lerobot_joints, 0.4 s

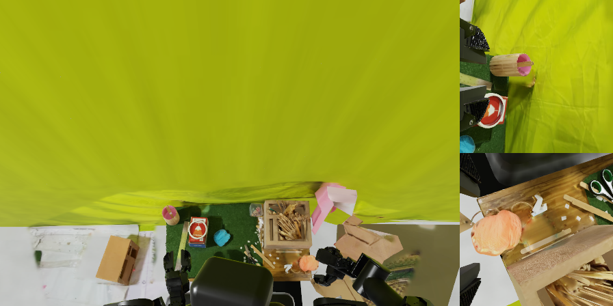R joints 4 -61 44 -81 -11 3 28, 228 -370 67, 15 36 -92, 92 -39 0, 82. L joints 0 49 -80 -98 37 -36 67, 262 211 192, 87 13 -47, 15 -99 0, 30. Camera 59 21 1600, 41 -1 -91, -1 -100 1
{"right_j1.pos": 4.3, "right_j2.pos": -60.7, "right_j3.pos": 43.8, "right_j4.pos": -80.5, "right_j5.pos": -10.8, "right_j6.pos": 3.4, "right_j7.pos": 27.8, "right_grip.pos": 99, "left_j1.pos": 0.4, "left_j2.pos": 48.7, "left_j3.pos": -79.9, "left_j4.pos": -97.6, "left_j5.pos": 37.2, "left_j6.pos": -36.0, "left_j7.pos": 67.2, "left_grip.pos": 36}

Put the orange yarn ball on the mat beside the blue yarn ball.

{"right_j1.pos": 1.4, "right_j2.pos": -57.8, "right_j3.pos": 45.5, "right_j4.pos": -76.0, "right_j5.pos": -7.0, "right_j6.pos": 1.9, "right_j7.pos": 29.9, "right_grip.pos": 100, "left_j1.pos": 0.4, "left_j2.pos": 48.7, "left_j3.pos": -79.9, "left_j4.pos": -97.6, "left_j5.pos": 37.2, "left_j6.pos": -36.0, "left_j7.pos": 67.2, "left_grip.pos": 37}
